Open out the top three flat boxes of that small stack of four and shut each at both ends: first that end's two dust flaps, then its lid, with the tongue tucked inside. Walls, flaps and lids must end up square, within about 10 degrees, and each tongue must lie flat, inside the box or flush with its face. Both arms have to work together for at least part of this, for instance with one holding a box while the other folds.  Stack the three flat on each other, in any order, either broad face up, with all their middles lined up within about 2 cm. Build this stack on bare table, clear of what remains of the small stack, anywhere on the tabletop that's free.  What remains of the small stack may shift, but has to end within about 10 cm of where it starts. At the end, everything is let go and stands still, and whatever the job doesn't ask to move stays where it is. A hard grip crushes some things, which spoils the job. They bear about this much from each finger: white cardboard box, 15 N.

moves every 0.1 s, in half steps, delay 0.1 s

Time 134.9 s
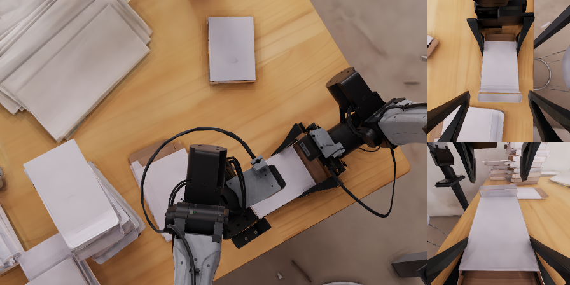C578 R534812304420531449447503585087 L514796292545584529554501416097

L485504478519510465500
L496504477513510471500
L505494486509510481500
L505488491505508489500
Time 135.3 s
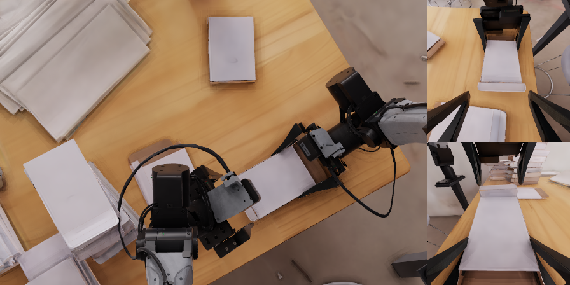C578 R534812304420531449447503585087 L511799290558574534552499415097

L503484497505506494500
L500486500506504497500
L497486500
L497488500
